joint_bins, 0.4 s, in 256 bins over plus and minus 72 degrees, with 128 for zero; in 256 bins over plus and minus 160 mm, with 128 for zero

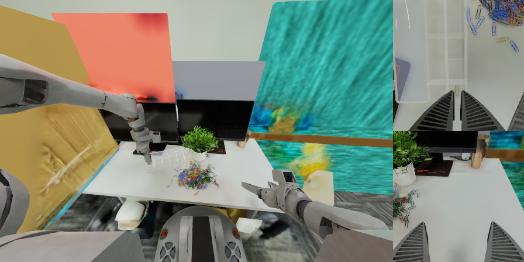R joints -119 0 16 -174 8 -77 9, 198 -264 106, 74 3 -67, 2 -100 -2, 119. L joints -47 50 140 -96 -47 42 -49, 367 318 76, 0 -1 -100, -96 -27 0, 12. Base. Camera -122 29 603, 85 -1 -52, 0 -100 0

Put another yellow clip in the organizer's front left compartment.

128 128 128 128 128 128 128 253 124 124 131 117 141 121 125 26 128 128 128
